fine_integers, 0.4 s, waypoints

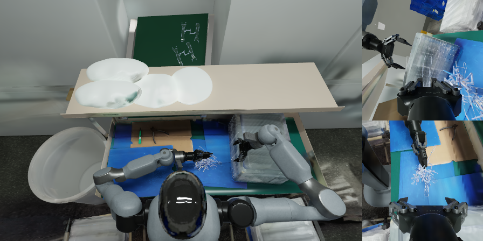R 352 -306 253, 5 40 -91, 99 -12 0, 102. L 363 -178 200, 13 -96 -24, -30 19 -93, 21. Camera -85 -7 1368, 52 1 -85, -1 -100 -2
35197,-30637,25254,-21222,-18723,-4516,10180,36289,-17849,20032,4941,-23541,18796,2131

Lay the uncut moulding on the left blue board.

35213,-30627,25248,-21233,-18715,-4541,10180,40054,-12346,18974,-59,-27502,18264,0
